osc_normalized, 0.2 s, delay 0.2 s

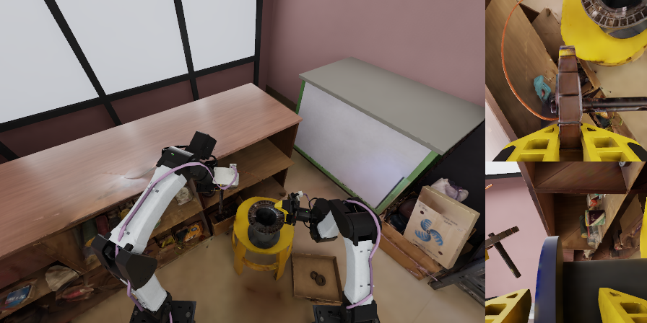R 367 -97 148, 20 98 -2, -4 -1 -100, 49. L 353 133 356, 37 -30 -88, -92 1 -39, 12. Camera -79 33 940, 67 2 -74, 3 -100 0

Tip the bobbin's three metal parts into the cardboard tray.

[-0.023, -0.071, 0.000, -0.058, 0.028, -0.041, -0.06, 0.000, 0.000, 0.000, 0.000, 0.000, 0.000, 1.00]
